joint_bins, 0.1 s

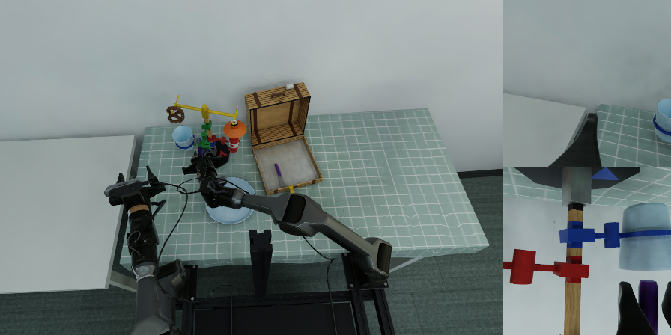R joints 67 146 -123 -78 46 -89, 401 211 128, 88 26 -39, -28 96 0, 24. L joints 18 42 -18 3 -10 -3, 261 371 261, 95 27 -14, 26 -96 -4, 69. Camera -155 49 981, 50 -1 -87, -7 -100 -2

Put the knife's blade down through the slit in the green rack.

131 120 142 125 130 136 62 128 128 128 128 128 128 178
